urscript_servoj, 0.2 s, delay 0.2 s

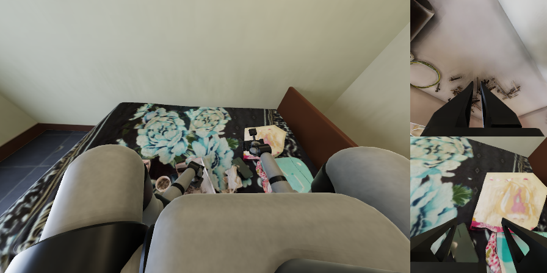R joints 6 15 0 -98 1 40 1, 584 -284 200, 73 -14 -67, 0 -98 21, 89. L joints 5 8 -25 -75 -3 65 -9, 367 104 13, -1 -5 -100, -45 -89 5, 15. Torso joints 684. Base. Camera 67 59 824, 68 -2 -73, -1 -100 2
servoj([0.1131, 0.2539, 0.0073, -1.7077, 0.0154, 0.7032, 0.0179]) # right
rq_move(2) # right
servoj([0.0787, 0.1433, -0.4383, -1.3040, -0.0603, 1.1360, -0.1558]) # left
rq_move(214) # left
set_torso([0.684])
set_base([0.000, 0.000, 0.0000])

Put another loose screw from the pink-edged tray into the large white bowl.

servoj([0.0732, 0.1405, -0.4383, -1.2899, -0.0679, 1.1273, -0.1622]) # left
rq_move(216) # left
set_base([0.000, 0.000, 0.0002])
